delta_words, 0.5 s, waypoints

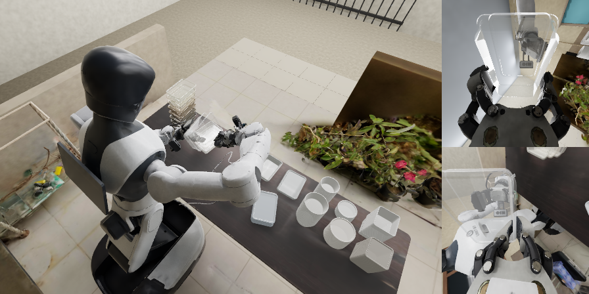R -26 890 698, -72 58 39, 50 82 -28, 6. L -113 884 747, 72 -58 -39, 51 82 -27, 101. Camera 1263, 0 80 59, 100 0 0

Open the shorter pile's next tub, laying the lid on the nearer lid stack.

R right 114 down 113 near 28 tipnear 5 cw 4 tipright 19 close 6 L tipaway 0 close 41
